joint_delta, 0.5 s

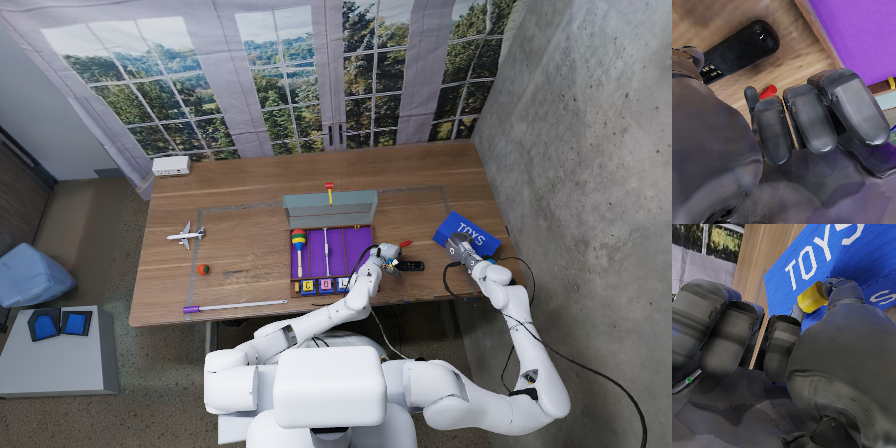R joints -88 -62 22 -106 -111 25 -9, 537 -482 110, 66 -57 -49, -65 -76 0, 27, tips -44 -149 241, -42 -184 241, -15 -141 140, 8 -146 132, 23 -149 128. L joints 31 -4 70 -89 59 49 -26, 469 -241 59, 0 -25 -97, 100 -1 0, 51, tips -67 131 234, -66 190 233, -27 144 136, -6 144 133, 13 147 129. Camera -112 -8 1353, 51 0 -86, 0 -100 0

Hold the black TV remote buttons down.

R498502499501497497499513t498504501i498495501 L497460475626457437582503t500501500i500500500r500500500
